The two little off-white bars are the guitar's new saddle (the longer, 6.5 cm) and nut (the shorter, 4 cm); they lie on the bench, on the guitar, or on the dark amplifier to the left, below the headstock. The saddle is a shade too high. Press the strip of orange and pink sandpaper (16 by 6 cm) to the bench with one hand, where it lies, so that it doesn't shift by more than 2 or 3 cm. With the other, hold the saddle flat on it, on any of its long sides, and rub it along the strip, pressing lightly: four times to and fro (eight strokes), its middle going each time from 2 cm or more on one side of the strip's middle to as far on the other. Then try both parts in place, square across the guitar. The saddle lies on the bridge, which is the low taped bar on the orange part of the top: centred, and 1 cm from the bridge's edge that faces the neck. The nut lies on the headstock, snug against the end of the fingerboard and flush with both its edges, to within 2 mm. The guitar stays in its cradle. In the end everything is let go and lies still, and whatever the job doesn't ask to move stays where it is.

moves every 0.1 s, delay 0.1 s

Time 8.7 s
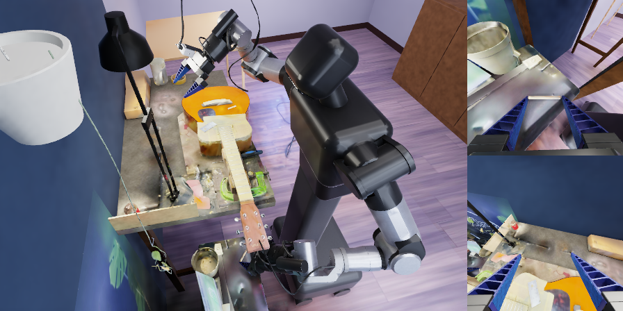C547 R449645464428557462452498588104e528648523 L511757357435565539549497587069e619692333

L500500499500500500494
L500500499499500500495
L500501499499500500495
L500500499500500500504
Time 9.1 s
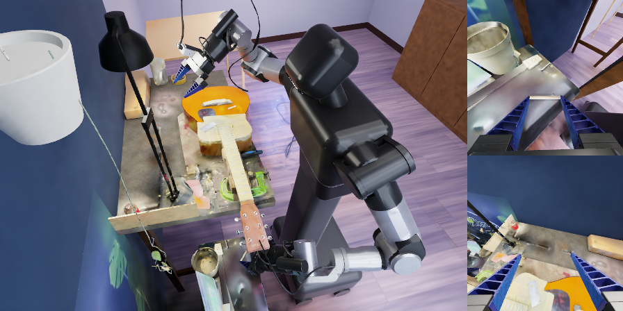C547 R449645464428557462452498588104e528648523 L511757357435565539549497587066e619692333

hold
hold
hold
L503495495
L505490490
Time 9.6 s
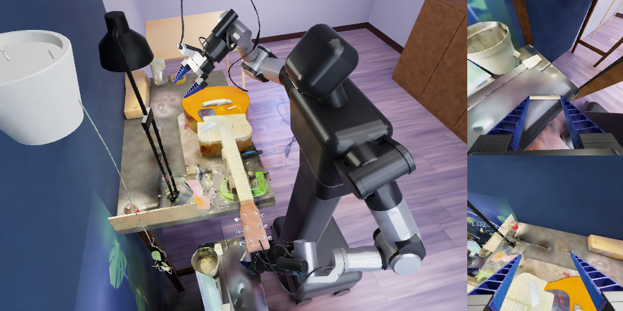C547 R449645464428557462452498588104e528647523 L511757356435565539549497587066e620692333

L506492472502494500500
Re506493505 L507496456505489500500
Re507492506 L503497441506486499500e506484479
L496493434506484499500e500486478
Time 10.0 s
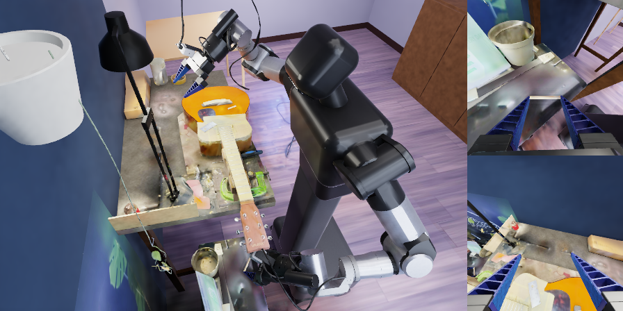C547 R449645464427557461452498588104e528646523 L514754343431563536540491591066e623688328

L486479439503487500500
L479466448502490500500
L475452461498496500500
L474445471495500499500
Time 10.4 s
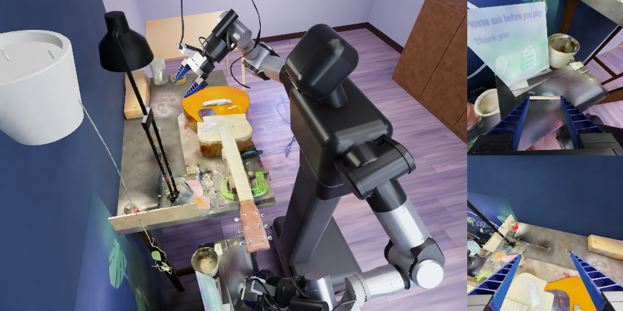C547 R449645464427557462452498588104e529646524 L508744320427563526523486596065e620682318

L474438484494503499500
L477435492493503498500
L481434503493502496500
Re503496503 L484434510493501494500
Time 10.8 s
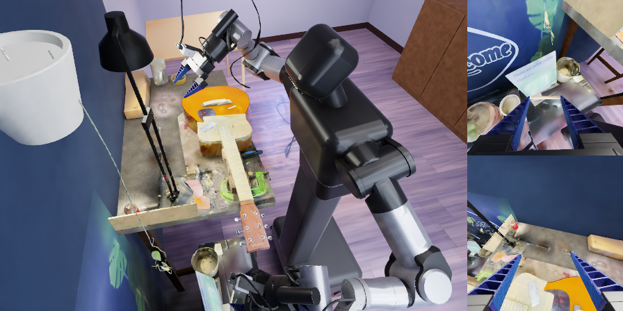C547 R449645464428557462452498588104e529645524 L499719313430568522523492597065e611673305

Re504496503 L486436522494500493500
L488439530494499493500
R513508489503492498481 L491447542494499493500
R525517477506484496481 L493454550495498492500
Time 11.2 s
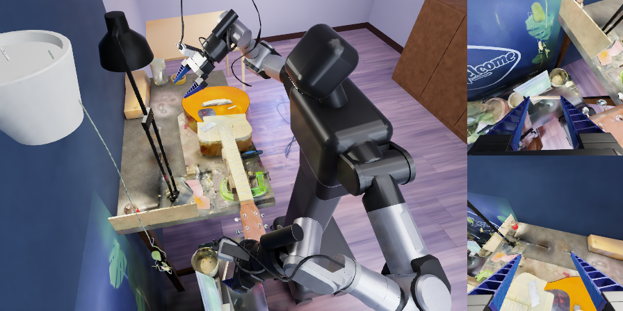C547 R451646463429558460450497586100e530645525 L495694322439578515519496598065e593658293

R534524470507479495464 L497464557496497492500e428466500
R539528466509476494472 L499469559496496494500e422473513
R540528465509476493460 L504477565497497495500
R540527465509475493473 L507482566497496495500
